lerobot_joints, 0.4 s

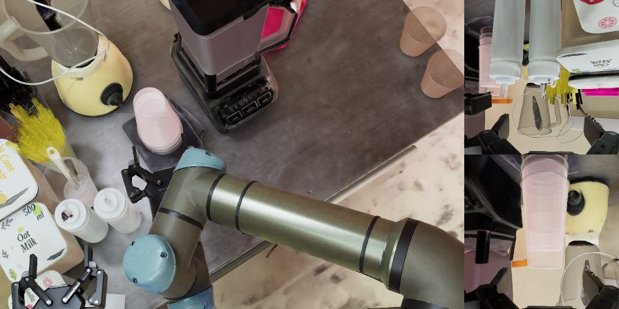R joints 126 -55 75 0 143 197, 636 56 232, 93 -31 -22, 31 95 0, 87. L joints 83 -76 140 -230 -108 4, 546 295 266, 89 -40 -23, 41 91 -1, 87. Camera 303 107 1218, 23 -15 -96, -54 -84 0
{"right_j1.pos": 126.0, "right_j2.pos": -55.0, "right_j3.pos": 75.4, "right_j4.pos": 0.1, "right_j5.pos": 142.7, "right_j6.pos": 197.4, "right_grip.pos": 100, "left_j1.pos": 83.3, "left_j2.pos": -76.3, "left_j3.pos": 140.0, "left_j4.pos": -230.2, "left_j5.pos": -107.6, "left_j6.pos": 4.5, "left_grip.pos": 100}

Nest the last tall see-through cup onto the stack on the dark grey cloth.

{"done": true}
